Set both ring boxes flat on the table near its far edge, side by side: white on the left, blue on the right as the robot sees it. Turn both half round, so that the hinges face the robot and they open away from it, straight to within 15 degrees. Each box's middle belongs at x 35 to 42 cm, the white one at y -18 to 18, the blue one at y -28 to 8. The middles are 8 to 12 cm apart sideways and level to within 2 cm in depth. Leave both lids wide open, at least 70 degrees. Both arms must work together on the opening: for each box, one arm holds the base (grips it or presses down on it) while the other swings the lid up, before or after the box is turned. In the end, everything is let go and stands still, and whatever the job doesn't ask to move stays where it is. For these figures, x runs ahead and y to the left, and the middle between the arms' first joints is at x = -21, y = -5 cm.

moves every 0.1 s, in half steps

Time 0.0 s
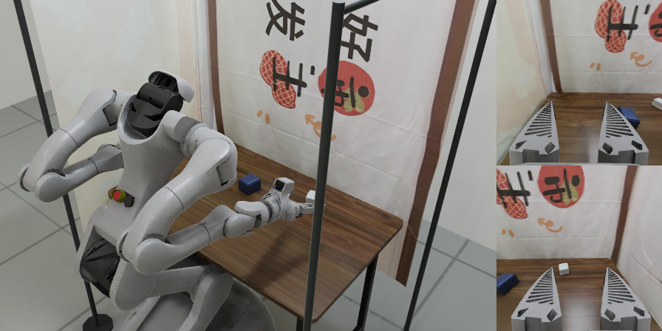C534 R553771597561536571576501434119e432720488 L450771683558536573578500438119e347719556

L504508499e501506502
L517534496502498499500e506522508
L541562487e512544518
L568582472502502496500e519560526
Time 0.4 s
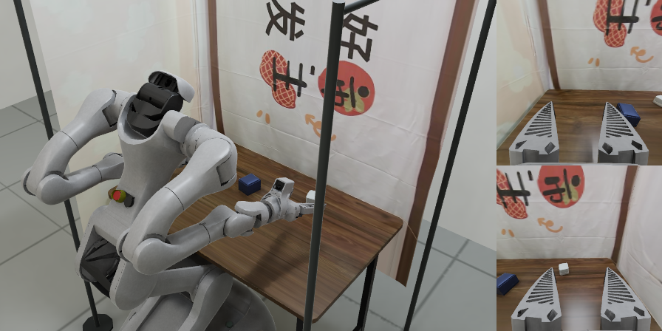C534 R553771597561536571576501434119e432720488 L456781681558535574579500438119e349724558

L597586451503506495500e524570532
L618582429505510496500e529572535
L629566412507516496500e531566537
L623548407509518495500e529558535
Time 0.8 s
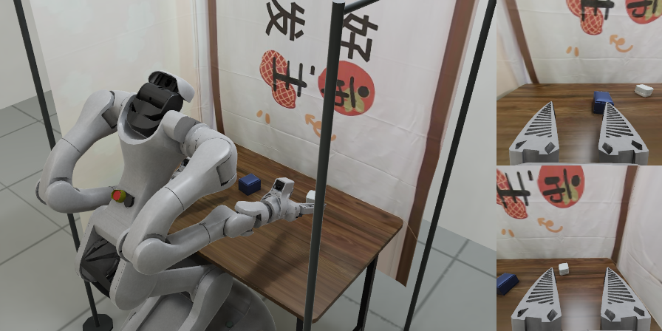C534 R553771597561536571576501434119e432720488 L479796665564532570574499432119e354737564

L600530417508516494500e524544529
L564516445505510496500e517528520
L526504478e508512509
L507498496
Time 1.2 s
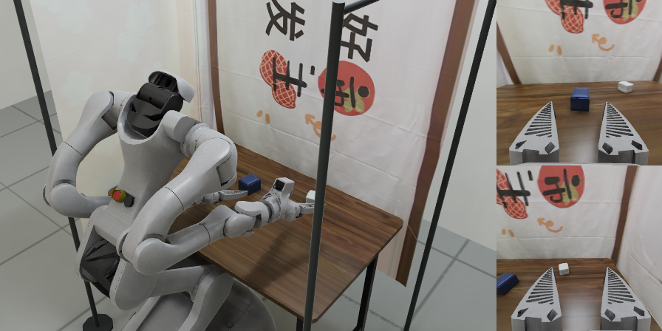C534 R553771597561536571576501434119e432720488 L490799655569529567570499428119e357742567

hold
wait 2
L508500504
L515502509503500500500
L524510517503500500495
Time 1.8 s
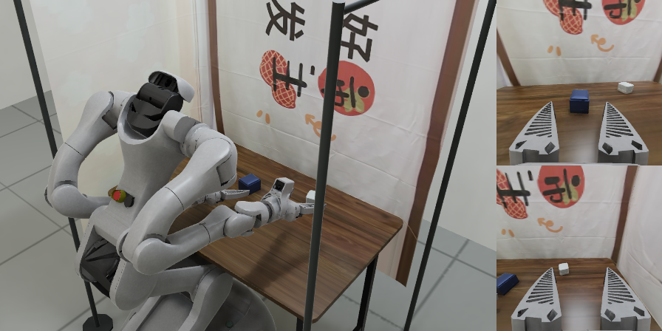C534 R553771597561536571576501434119e432720488 L492799656569527567569501428118e359744568

L529516523500500500495
L530518527500500500490
L529520528500500500490
L521518522500500500490
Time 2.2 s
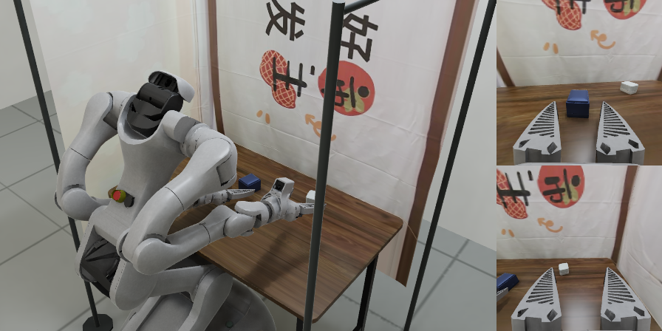C534 R553771597561536571576501434119e432720488 L498802661569527567569501428104e364749571

L514514517500500500490
L506510511497500500490
L501506507497500500490
L498504504500498500490
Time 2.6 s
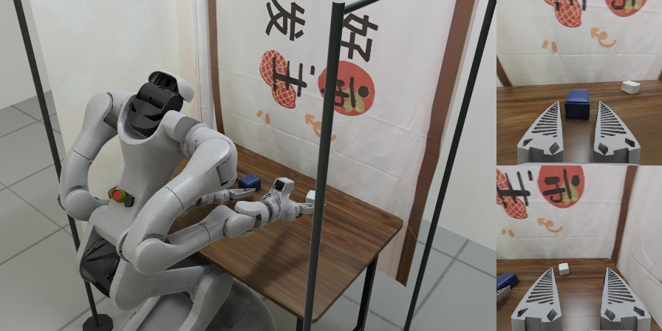C534 R553771597561536571576501434119e432720488 L499804662570527567569501428087e365751573

L498502504500498500490
L498500501500500500490
L498500501500500500490
L498502501498500501490
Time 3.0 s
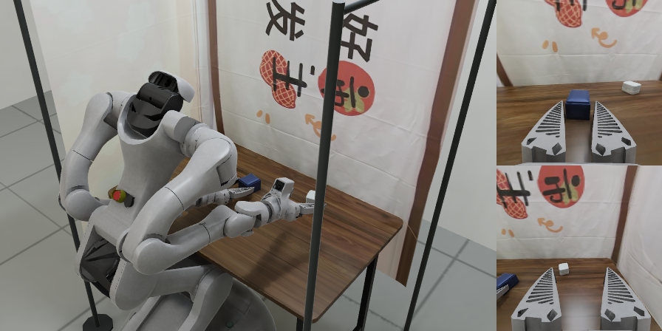C534 R553771597561536571576501434119e432720488 L499804662569527567569501428070e365751573

L498502501498500501490
L498502501500500500490
L497502500500500500490
L499500498500500500490
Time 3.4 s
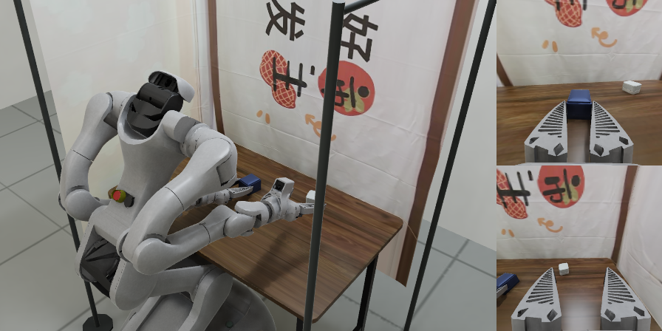C534 R553771597561536571576501434119e432720488 L499804663569527567569501428060e365751573

L500500500500500500495
L500500500500500500495
L500500500500500500495
L500500500500500500505
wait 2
L507500499500506500500
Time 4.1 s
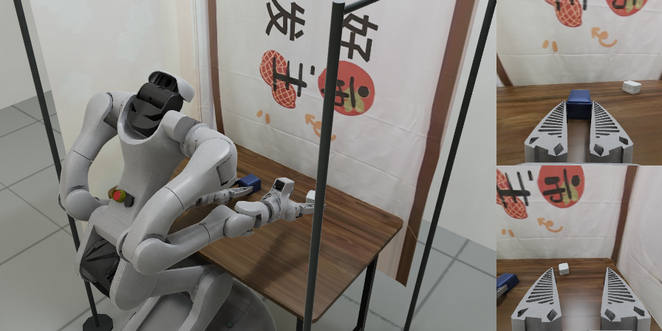C534 R553771597561536571576501434119e432720488 L499804663569527567569501428060e365751573

L513498500500512500500
L524498501500526500500
L535496502500536500500
L545496504501548502500
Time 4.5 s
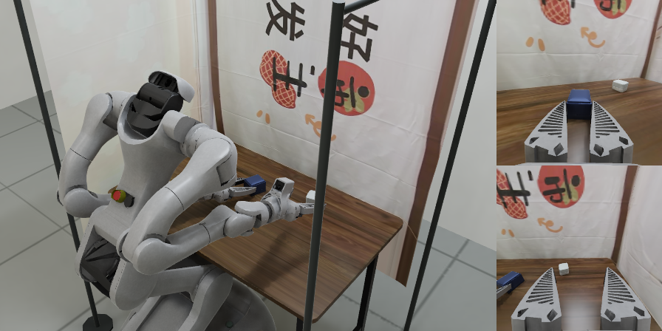C534 R553771597561536571576501434119e432720488 L505804662582528550552500415060e361753583

L552496504501554502500
L553496508504554502500
L553496508503552500500
L550496513503548500500
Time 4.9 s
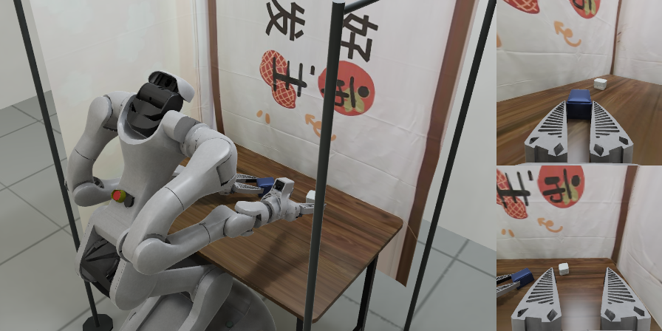C534 R553771597561536571576501434119e432720488 L515804661595528516517499401060e361757606

L546498514503544500500
L542498517506538501500
L542496517506536501500
L542496510503536500500
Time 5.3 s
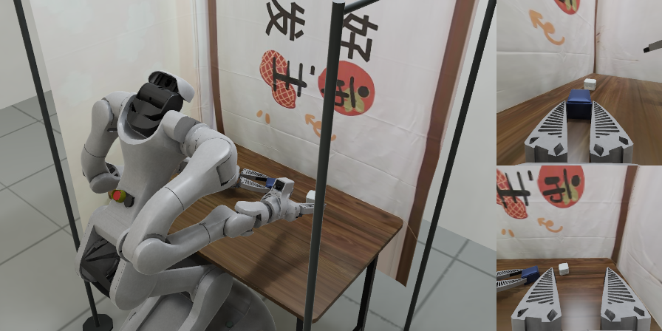C534 R553771597561536571576501434119e432720488 L523804662595528489489500401060e370758627

L539496512503534500500
L537496513503530500500
L537496513503528500500
L536498512502528499500
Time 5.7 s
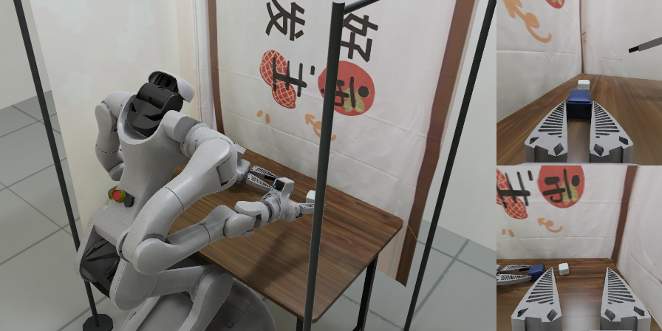C534 R553771597561536571576501434119e432720488 L530804662591528468467500406060e382756644

L536498512502528499500
L532498510503522500500
L526498510503516500500
L515500506503510500517e531480534
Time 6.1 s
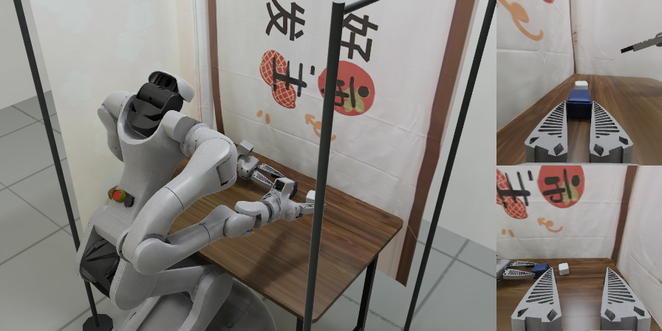C534 R553771597561536571576501434119e432720488 L535804662585528456454500411062e394753654

L508500504503504500517e512486521
L501498507502500499512
hold
hold
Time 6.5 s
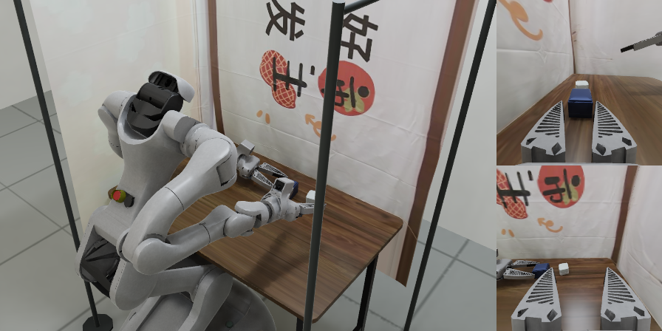C534 R553771597561536571576501434119e432720488 L535804663585528455453501412075e395752656

hold
hold
L490500503500494500530
L478500508500488500530
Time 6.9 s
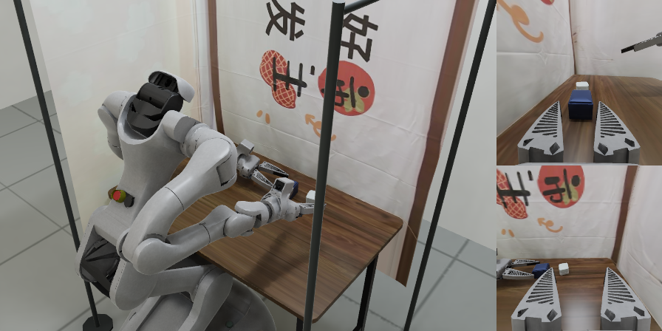C534 R553771597561536571576501434119e432720488 L535803664586527458455502411095e393752654

L470506504500480503516
L473510496498474504500e425510456
L474512485498472504500e423512444
L473514483500470503500
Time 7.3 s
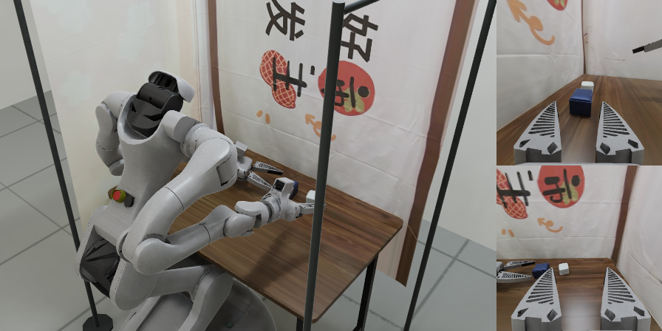C534 R553771597561536571576501434119e432720488 L531802665593528475473502404103e380754645

L476514481500468503500
L480514475497468503500
L487510472497462503500
L491510471497456503500
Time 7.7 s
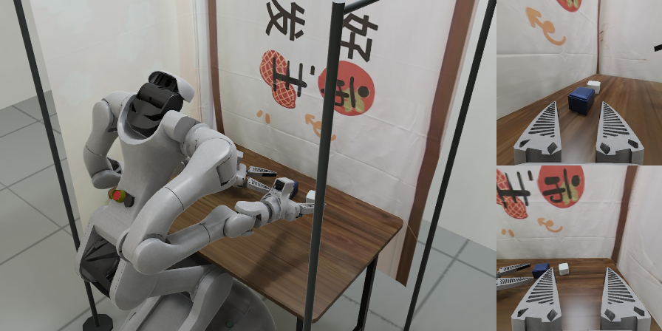C534 R553771597561536571576501434119e432720488 L529803663596528496495502400103e370757631

L494510464497452503500
L497510461497450503500
L500506466496448501500
L503504469496448501500
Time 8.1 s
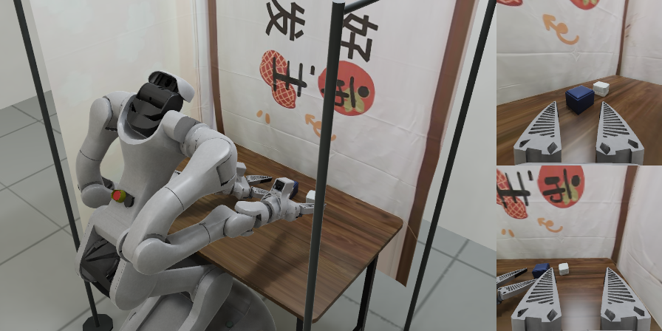C534 R553771597561536571576501434119e432720488 L529804657589529534535502406103e371762605

L506504472496448501500
L509506477496450501500
L510506481497456500500
L511502485497460500500
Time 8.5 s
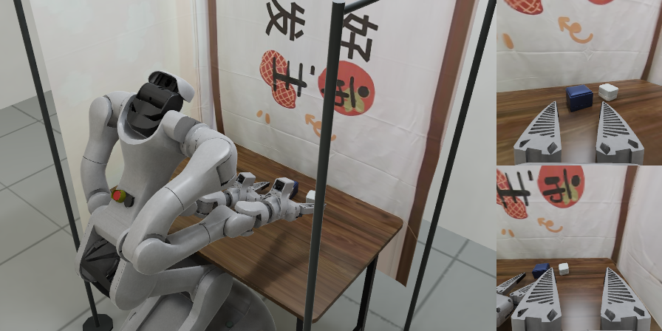C534 R553771597561536571576501434119e432720488 L530805653573530561564501423103e383763587

L510502490497472500500
Re500500500 L508500494499488498500e527504498
L504498499500490500500
L501498502501494502500
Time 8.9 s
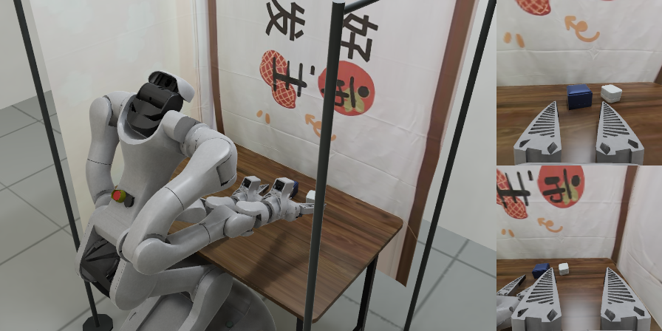C534 R553771597561536571576501434119e432720488 L531805651566531568572500431103e390763583

L503498500
hold
hold
L505502503
L509504505
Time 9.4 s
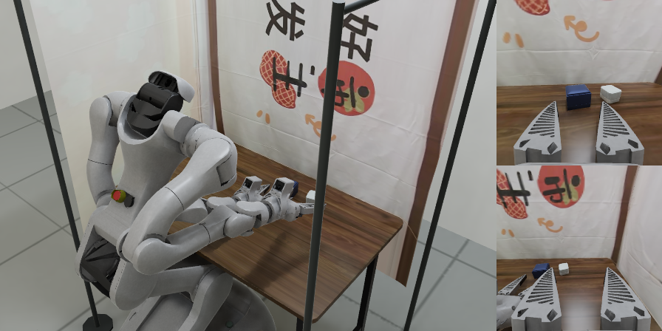C534 R553771597561536571576501434119e432720488 L532805651566531569572500431103e392764584

L515508511502500499495
L517512517502500499495e514510530
L516514523500500500490e516512536
L519512523501502502490
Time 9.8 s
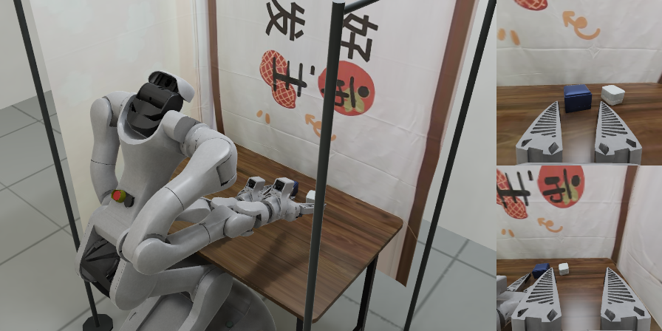C534 R553771597561536571576501434119e432720488 L536807654566530569572500431092e395765588

L516512516501500502493
L509512514
L505506509499500498490
L501502507499500498495
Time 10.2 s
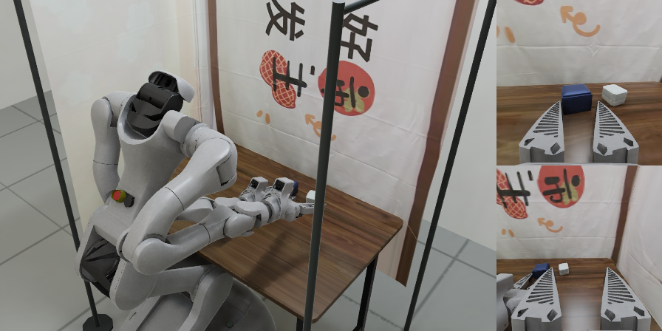C534 R553771597561536571576501434119e432720488 L538809656566530568572501430081e397766590

L498500504500500500490
L497502503500500500490
L497502503500500500490
L497502503500500500490
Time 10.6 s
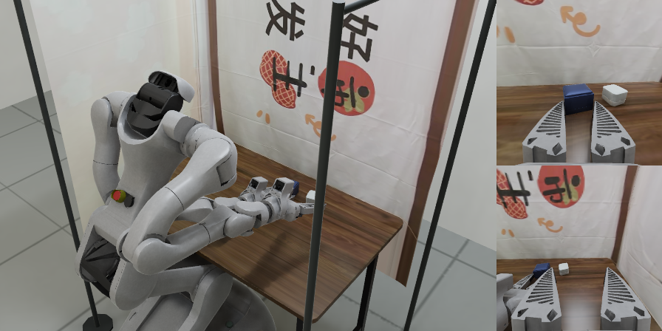C534 R553771597561536571576501434119e432720488 L538809656566530568572501430068e397766590

L498502501500498500490
L498500501500498500490
L498500501500500500495
L500502500500500500495
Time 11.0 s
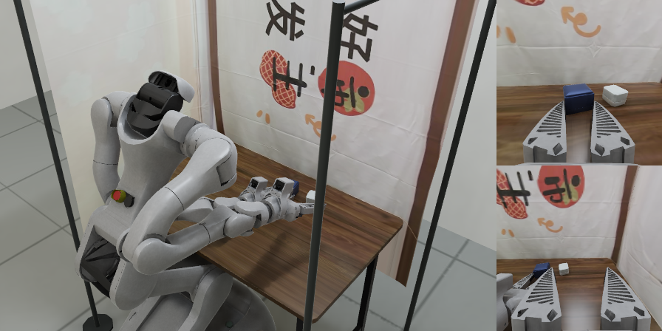C534 R553771597561536571576501434119e432720488 L538809656566530569572500430066e397766590

L500502500498500501495
L500502500498500501505
hold
hold
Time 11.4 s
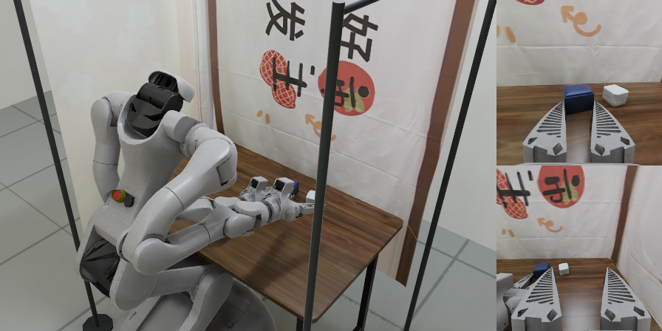C534 R553771597561536571576501434119e432720488 L538809656566531568572500430067e396766590

hold
L500498500500508500500
L497496500500514500500
L490498503501526502500
L487500503501538502500
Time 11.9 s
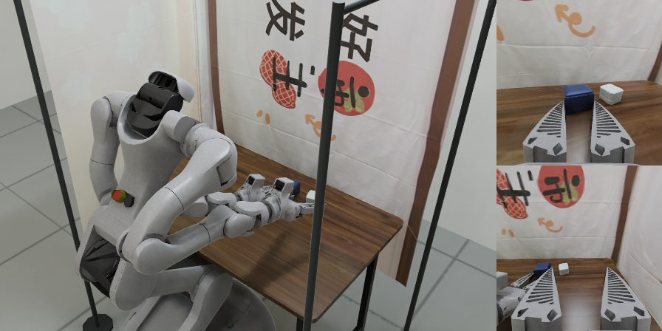C534 R553771597561536571576501434119e432720488 L538808656575531558561499421067e389766595

L484500508504544502500
L484500506504548502500
L485498510504552502500
L485498510504554502500
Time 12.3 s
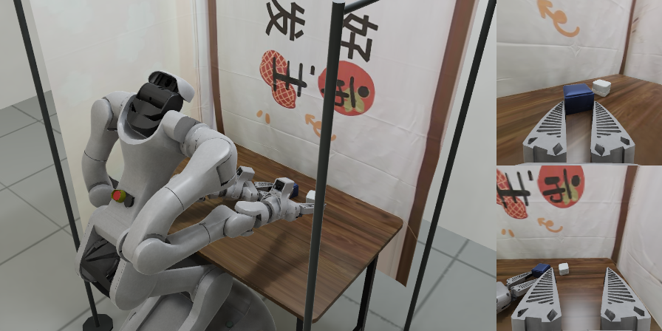C534 R553771597561536571576501434119e432720488 L535809656591531528530499405067e376763612

L487498513504548502500
L489498515504544502500
L493500514503532500500
L496502514504520499500
